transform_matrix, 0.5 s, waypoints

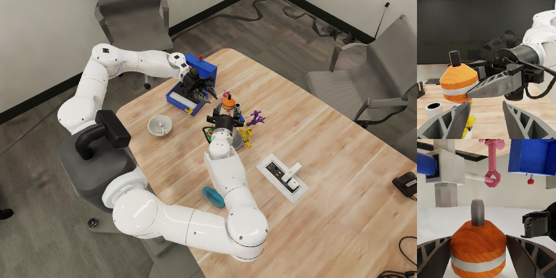R 501 17 336, 74 66 -13, -67 74 1, 53. L 467 86 328, 0 -100 0, -100 0 -3, 33. Camera 44 -447 1146, 31 41 -86, 79 -61 0
right matrix: -0.104 -0.667 0.738 0.501 -0.080 0.745 0.662 0.017 -0.991 0.010 -0.131 0.336; gripper: 0.053
left matrix: -0.033 -0.999 0.001 0.467 -0.001 -0.001 -1.000 0.086 0.999 -0.033 -0.001 0.328; gripper: 0.033

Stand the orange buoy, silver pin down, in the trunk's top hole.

right matrix: -0.054 -0.657 0.752 0.527 -0.040 0.754 0.656 0.015 -0.998 0.005 -0.067 0.348; gripper: 0.046
left matrix: -0.037 -0.999 -0.002 0.467 -0.016 0.002 -1.000 0.086 0.999 -0.037 -0.016 0.329
